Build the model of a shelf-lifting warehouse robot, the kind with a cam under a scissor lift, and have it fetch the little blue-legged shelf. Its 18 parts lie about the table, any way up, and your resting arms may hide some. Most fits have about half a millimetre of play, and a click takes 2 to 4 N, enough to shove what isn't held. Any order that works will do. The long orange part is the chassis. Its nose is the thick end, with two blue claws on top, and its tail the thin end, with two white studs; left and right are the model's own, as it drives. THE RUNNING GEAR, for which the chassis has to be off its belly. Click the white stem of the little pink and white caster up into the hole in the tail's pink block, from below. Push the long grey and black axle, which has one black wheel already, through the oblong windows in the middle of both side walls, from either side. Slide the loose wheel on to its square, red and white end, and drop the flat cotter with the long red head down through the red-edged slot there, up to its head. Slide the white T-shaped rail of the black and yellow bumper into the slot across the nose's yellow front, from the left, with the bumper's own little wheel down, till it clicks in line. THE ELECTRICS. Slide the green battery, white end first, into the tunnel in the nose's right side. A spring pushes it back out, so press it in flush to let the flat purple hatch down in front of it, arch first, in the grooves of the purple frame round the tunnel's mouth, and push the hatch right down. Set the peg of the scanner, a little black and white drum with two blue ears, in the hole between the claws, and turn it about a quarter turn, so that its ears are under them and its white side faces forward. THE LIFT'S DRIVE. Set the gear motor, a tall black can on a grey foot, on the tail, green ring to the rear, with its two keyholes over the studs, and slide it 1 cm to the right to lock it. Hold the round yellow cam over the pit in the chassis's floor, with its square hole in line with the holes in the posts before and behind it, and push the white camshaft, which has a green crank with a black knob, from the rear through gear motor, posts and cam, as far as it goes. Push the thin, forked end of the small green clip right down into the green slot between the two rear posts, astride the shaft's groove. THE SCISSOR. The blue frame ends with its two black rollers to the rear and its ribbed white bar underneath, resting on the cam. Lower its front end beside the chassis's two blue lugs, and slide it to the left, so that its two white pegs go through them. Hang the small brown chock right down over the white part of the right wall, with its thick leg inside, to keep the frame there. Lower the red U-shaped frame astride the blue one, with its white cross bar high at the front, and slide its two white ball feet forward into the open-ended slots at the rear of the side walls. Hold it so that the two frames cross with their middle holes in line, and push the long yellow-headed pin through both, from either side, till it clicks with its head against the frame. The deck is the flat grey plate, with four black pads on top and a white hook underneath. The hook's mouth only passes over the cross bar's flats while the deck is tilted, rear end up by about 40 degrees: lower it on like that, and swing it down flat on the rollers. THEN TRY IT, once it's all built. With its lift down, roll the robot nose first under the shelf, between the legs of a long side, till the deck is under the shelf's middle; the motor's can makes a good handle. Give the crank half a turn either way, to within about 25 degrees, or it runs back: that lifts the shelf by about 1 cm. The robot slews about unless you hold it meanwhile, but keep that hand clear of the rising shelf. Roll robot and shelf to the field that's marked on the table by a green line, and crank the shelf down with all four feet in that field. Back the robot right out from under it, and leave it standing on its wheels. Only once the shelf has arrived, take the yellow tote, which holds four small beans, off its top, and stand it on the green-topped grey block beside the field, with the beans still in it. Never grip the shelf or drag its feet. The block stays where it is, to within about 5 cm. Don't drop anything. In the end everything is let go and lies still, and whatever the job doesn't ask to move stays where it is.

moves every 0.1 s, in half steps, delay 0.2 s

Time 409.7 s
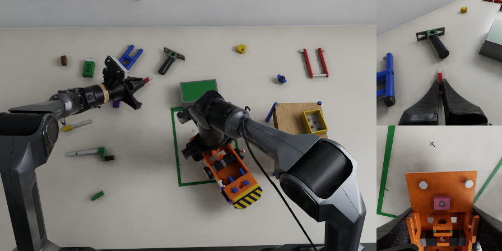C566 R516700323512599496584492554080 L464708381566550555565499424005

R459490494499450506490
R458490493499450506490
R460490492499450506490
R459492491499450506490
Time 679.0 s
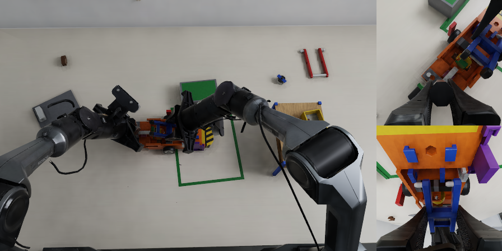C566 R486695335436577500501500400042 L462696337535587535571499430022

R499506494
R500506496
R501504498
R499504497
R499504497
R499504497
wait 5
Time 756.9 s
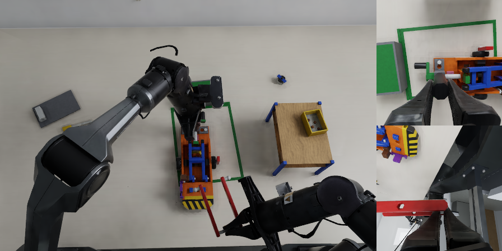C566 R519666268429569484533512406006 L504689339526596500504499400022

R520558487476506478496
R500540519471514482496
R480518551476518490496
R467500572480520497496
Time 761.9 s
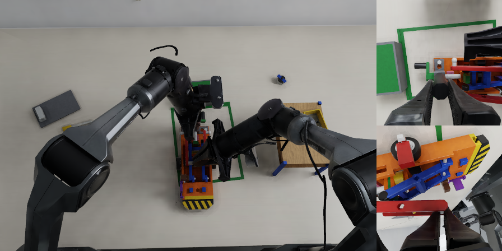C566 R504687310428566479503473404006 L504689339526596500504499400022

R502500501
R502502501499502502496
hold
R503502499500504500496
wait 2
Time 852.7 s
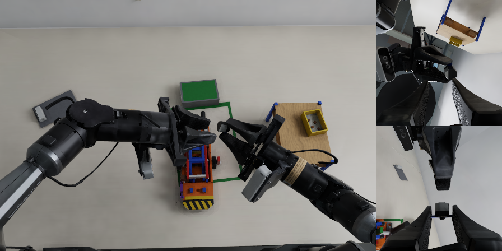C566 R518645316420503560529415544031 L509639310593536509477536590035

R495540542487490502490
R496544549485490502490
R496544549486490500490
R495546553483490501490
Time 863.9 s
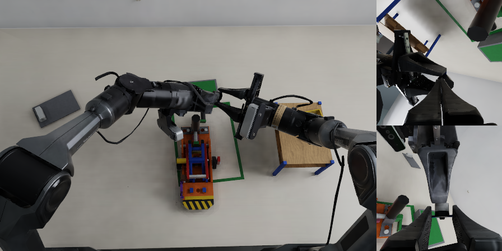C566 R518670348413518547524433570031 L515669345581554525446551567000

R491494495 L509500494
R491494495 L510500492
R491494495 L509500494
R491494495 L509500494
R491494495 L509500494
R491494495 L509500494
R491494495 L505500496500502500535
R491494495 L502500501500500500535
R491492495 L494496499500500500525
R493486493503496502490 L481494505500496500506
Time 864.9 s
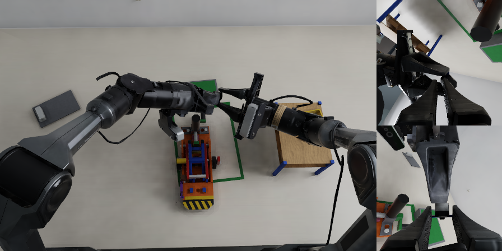C566 R518671348414519547524433571031 L516668343582553523447552568020

R493484493505496503490 L469490504
R494486494505496503490 L460484501
R498488496 L455480500
R502494501 L451480500
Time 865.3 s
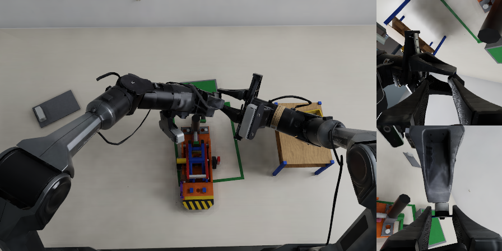C566 R517671347413518546523433571031 L516667342582553521449552568035

R509504508 L460488501
R517512515496508495490 L471494498
R518514516496508495490 L478496501
R517514515496508495490 L480498502
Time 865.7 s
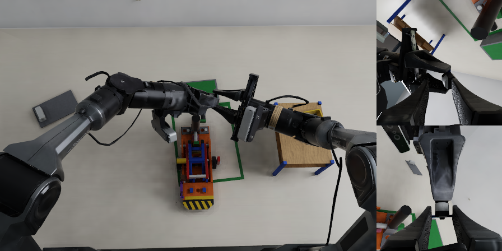C566 R514668345410514542522432570031 L512665342582552523448553567035

R513512510497506498490 L480496502
R507508507 L480496502
R504506505 L485498502
R502504504 L490498501
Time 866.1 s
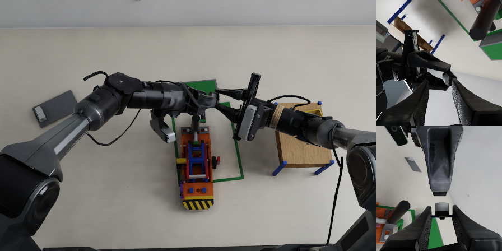C566 R516669346412516544522432570031 L511664341582553523448552567035

R502504501 L496500500
hold
hold
hold
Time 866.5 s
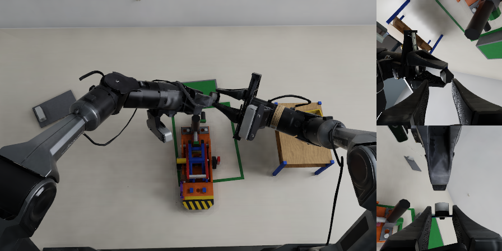C566 R516669346412517545522432570031 L509664342582553523447552567035

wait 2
L502500501506506501500
L502500501513510501500
L502500501523516505500
L502498504532522506500
L504496505536524506500
L504496505539526505500
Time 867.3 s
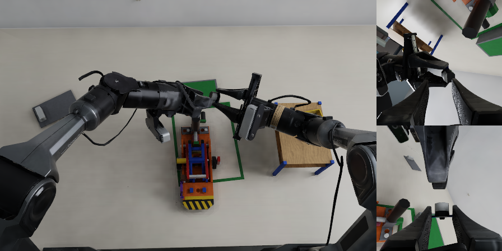C566 R516669347412517545523432570031 L509664341582553522450546574035

L505496508539526505500
L505494510540528504500
L505496510540528504500
L505496510542528505500
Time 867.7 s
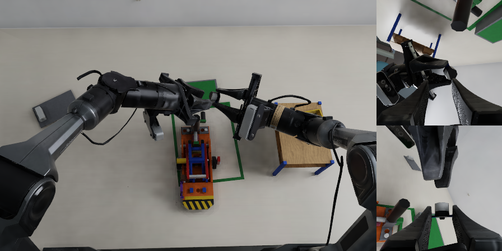C566 R516669347412517545523432570031 L509663341583552521461527588035

L506496509542526505500
L506496509543526503500
L505496510543526503500
L505496510543526503500
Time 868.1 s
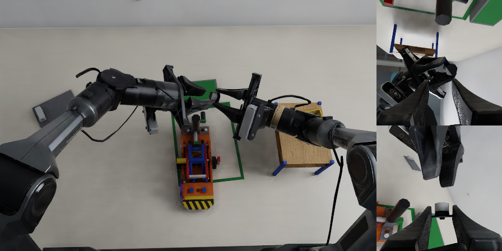C566 R516669347412517545523432570031 L509663341585550518476506597035

L505496510543526503500
L505496510543526503500
L505496510544526501500
L504496512544526501500
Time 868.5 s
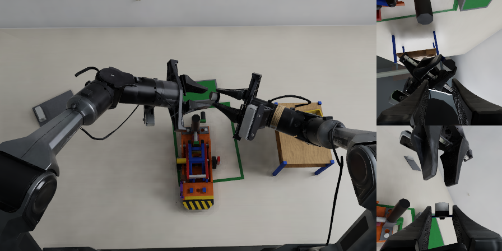C566 R516669347412517545523432570031 L509662341586548517491483598035

L504496512544524501500
L504496512544524501500
L505498510544524501500
L504498512544524501500
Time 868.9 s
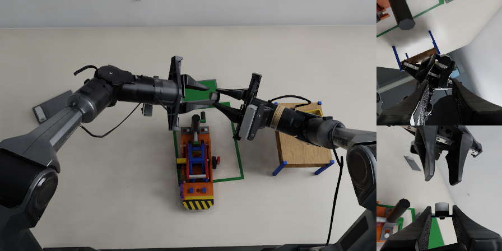C566 R516669347412517545523432570031 L509661341588546515505461592035

L503500511547524501500
L503500511547524501500
L503500511547524501500
L503502511544524501500
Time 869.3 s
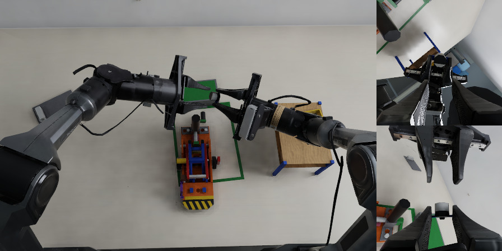C566 R516669347412517545523432570031 L509661342589544513518441578035

L503502511545524500500
L503502511547522501500
L503504511547522501500
L502504513547522501500
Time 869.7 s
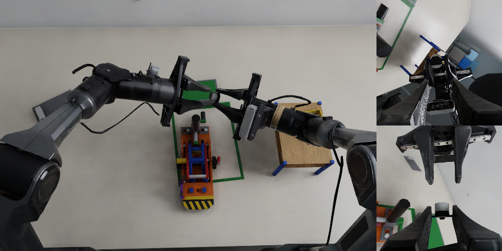C566 R516669347412517545523432570031 L509662342590543511529425559035

L502504513547522501500
L502504513548522499500
L502504513548522499500
L502506513548522499500
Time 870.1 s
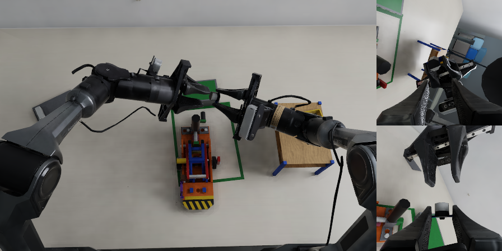C566 R516669347412517545523432570031 L508662342591541509536413535035

L502508513548522499500
L502506513548522499500
L502506513548522499500
L500506512548520499500
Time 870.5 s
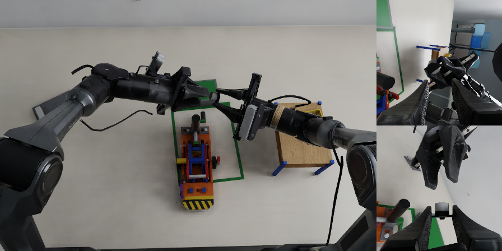C566 R516669347412517545523432570031 L508664343591540507539408508035

L500506512546520498500
L500506512547520496500
L500508512547520496500
L500506512549520497500
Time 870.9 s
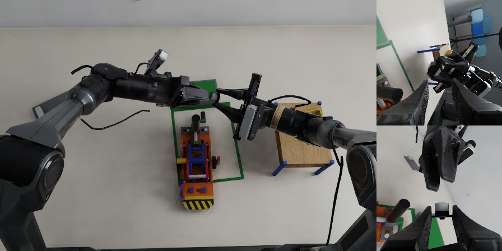C566 R516669347412517545523432570031 L507665343592539506539410480035

L500506512549520497500
L500506512549520497500
L502506513544518497500
L502506513543516496500
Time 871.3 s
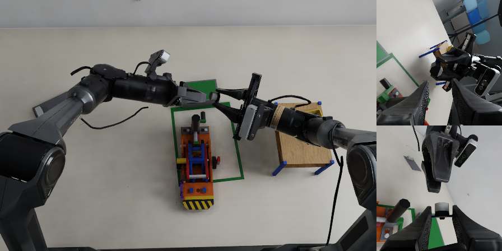C566 R516669347412517545523432570031 L507666344593537504535418454035

L502504513535514496500
L500502512531512496500
L501500510519506495500
L502500508511504497500
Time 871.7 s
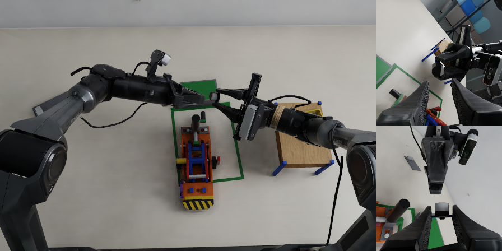C566 R516669347412517545523432570031 L506667344593536503529430435035

L505500508
L505500508
L505502508
L505502508
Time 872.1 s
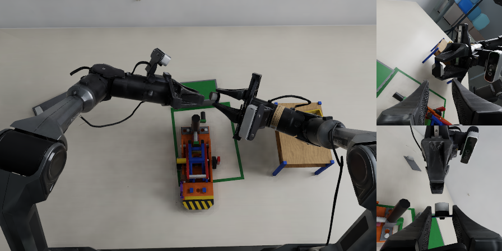C566 R516669347412517545523432570031 L506667345594535503527434430035

L503502507
L502498504
hold
hold
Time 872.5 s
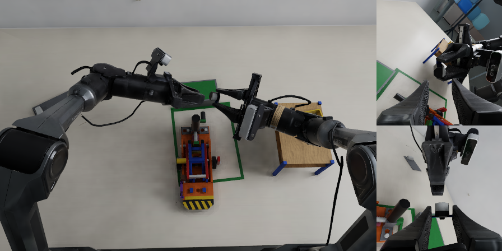C566 R516669347412517545523432570031 L506667345594535502527434430035

hold
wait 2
L513504501501500498500
L525508501
L528508503499500497500
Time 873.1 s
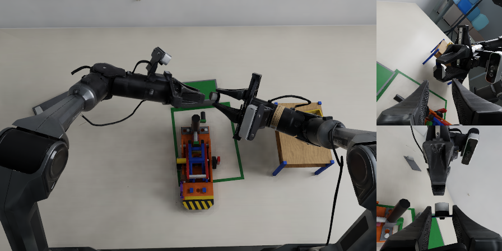C566 R516669347412517545523432570031 L506667346594534503526434430035

L529510502
L524510503
L521510504
L521510504
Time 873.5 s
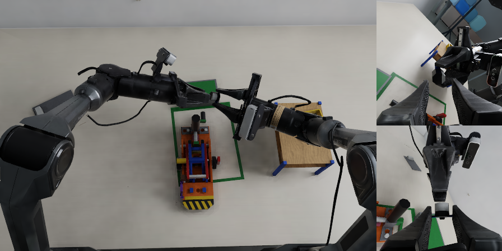C566 R516669347412517545523432570031 L510668346595532502524433430035

L517510503
L517510503
L517510503
L514508504
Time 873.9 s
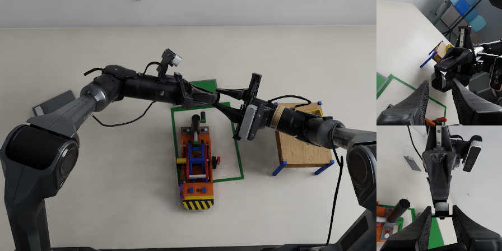C566 R516669347412517545523432570031 L513669346595532502524433430035

L510506504
L505504503
L502504504502498501466
L502504504502498501466
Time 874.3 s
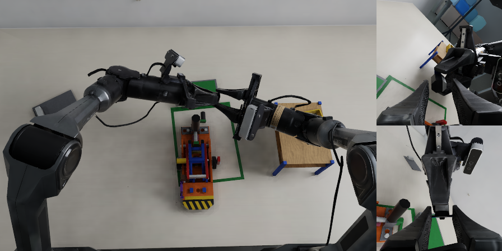C566 R516669347412517545523432570031 L514669346595532502524433430035

L503502502502500501480
L504502500502500501481
L503502499502500501481
L503502499502500501481
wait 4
R499500502500500500514
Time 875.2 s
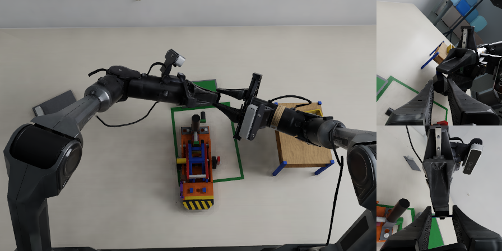C566 R517669347412516545523432570031 L515670347595532503525433430021

R500500500500500500514
R506500499500500500512
R509498496
R528494485 L493500503
R549492474 L493500503
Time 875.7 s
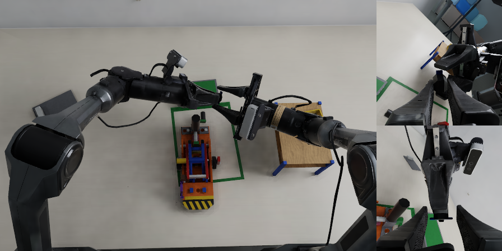C566 R517669347412517545523433570043 L515670346594533502525435428021

R541490476 L491482495
R522490483 L487464487497498501490
R505492491 L482444468496496502490
R501492494 L479428454496496507490
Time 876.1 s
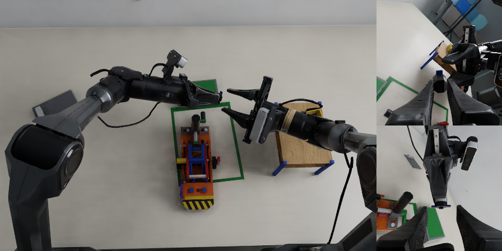C566 R523669344413517546524433570043 L515669346594533503525434429021

R501492494 L483442459497498508490
R501492494 L484472450492494521490
R500494496 L485498437489492533490
L485526432485488543490
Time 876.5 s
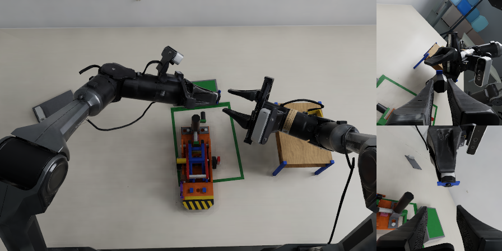C566 R523669344412517545524433570043 L513659340594535504528434430021

L489540434486488545490
L487550440488486546490
L485552444489486548490
L484550446490484546490
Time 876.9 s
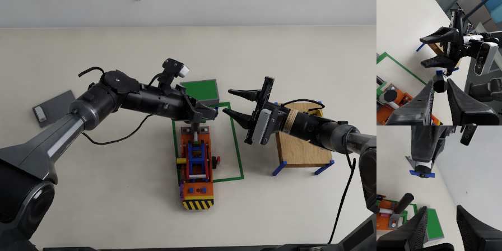C566 R523668343412516545523432570043 L511662330584554505545436437021

L483548447490484546490
L485548448490484546490
L487548449492484544490
L486546447492484544490
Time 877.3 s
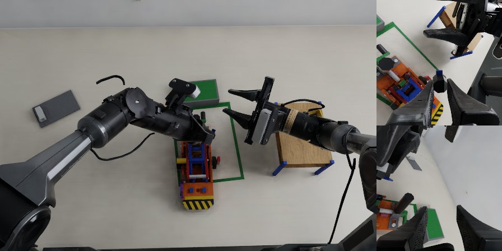C566 R523668343412516545523432570043 L510670320567574505564446445021

L485546448493484545490
L484544450493484545490
L486542451493484545490
L487542452490484546490
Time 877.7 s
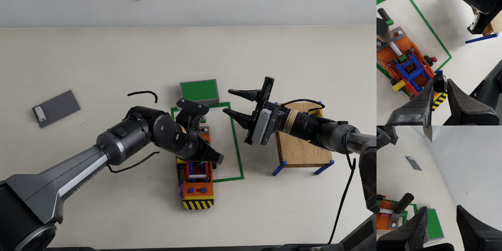C566 R523668343412516545523432570043 L508679310546589504579461453021

L485546453490484546490
L482546453492484547490
L482544461495486542490
L485534472498488534490
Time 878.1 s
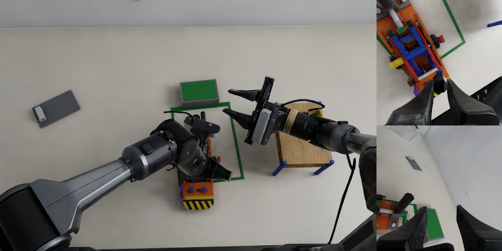C566 R523668343412516545523432570043 L507685301523597501590480461021

L488530485500492523490
L491528492502494515490
L494528499503496511490
L494524501502496508490
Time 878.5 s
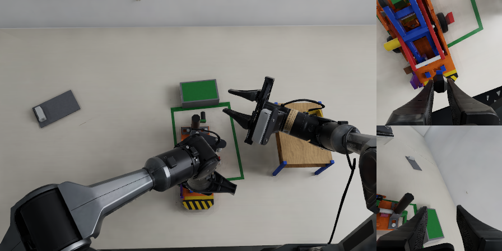C566 R523668343412516545523432570043 L506691296506600499594494466021

L494520501503498507490
L495518504
L495520504
L495524504
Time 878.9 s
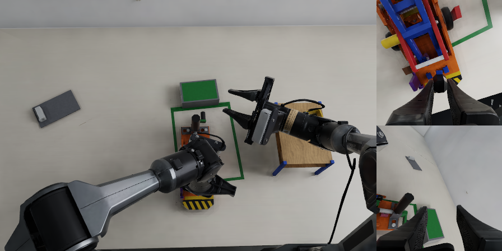C566 R523668343412516545523432570043 L505694295502600499595497468021

L495524504
L495518504
L497512505
L497508505
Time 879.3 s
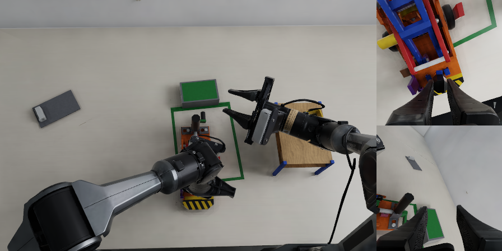C566 R523668343412516545523432570043 L505697295502600499595498468021

L497506505
L497506505
L495506504
L496506502
L497504501
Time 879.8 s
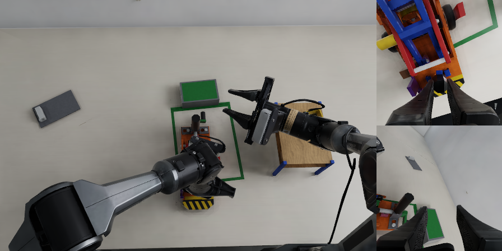C566 R523668343412516545523432570043 L505697295502600500595498468021

hold
hold
hold
R505502515500508496500
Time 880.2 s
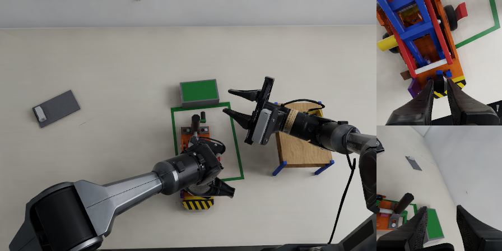C566 R523668343412516545523432570043 L505698296501600501595499468021

R507506530504514490500
R516508550505526484500
R523510566505532480500
R531508576505538477500
R538506580503542476500
R544508574500544477500
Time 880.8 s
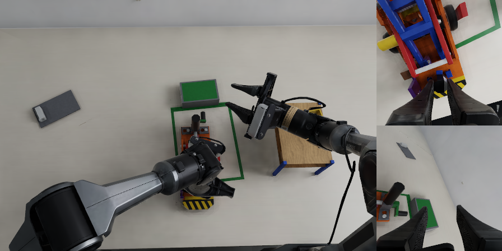C566 R526670350420523556526430566043 L505698296501600501595499468021

R548508570498546477500
R549510561493544477500
R551510555490544478500
R550514540484542481500
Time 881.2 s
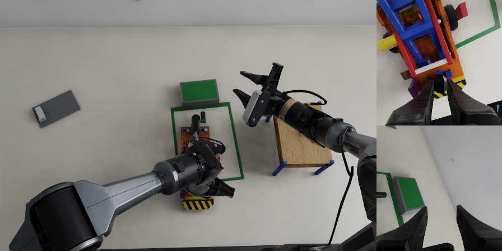C566 R533672360439533572532427560043 L505698296501600501595499468021

R548516529478542482500
R543520515474538484500
R538522503471536487500
R527524486464530490496
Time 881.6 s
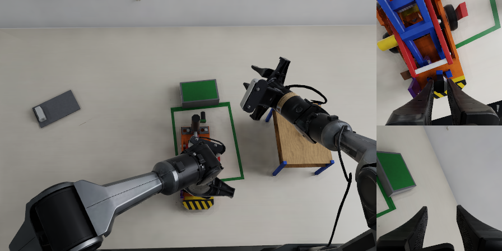C566 R541675366461546580537429560043 L505698296501600501595499468021

R519528477460528492500
R505530470458520493500
R492532467456514492500
R476532466453502492500
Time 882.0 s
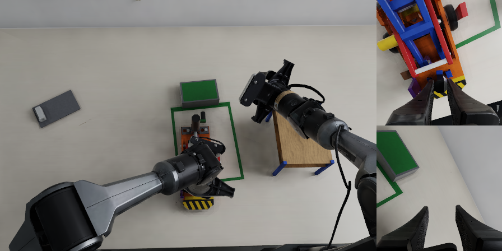C566 R546680363478563574543439566041 L505698296501600501595499468021

R459532468452490494500
R440532463452480498500
R434530459453474499500
R427520455457468504500
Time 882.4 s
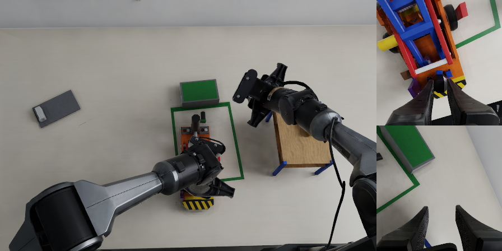C566 R543684358482580557543454578041 L505698296501600501595499468021

R421512453461466506500
R417504451465462511500
R414498449466460514500
R415492447469458516500
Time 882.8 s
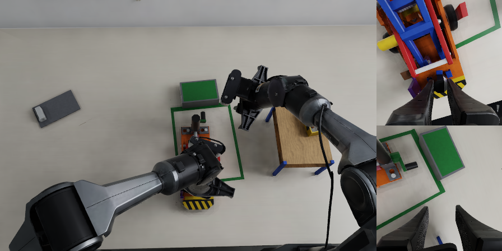C566 R532687352473590535531473591041 L505698296501600501595499468021

R413486446472458518500
R438490459480470513500
R443490463484472514500
R448490466484474514500
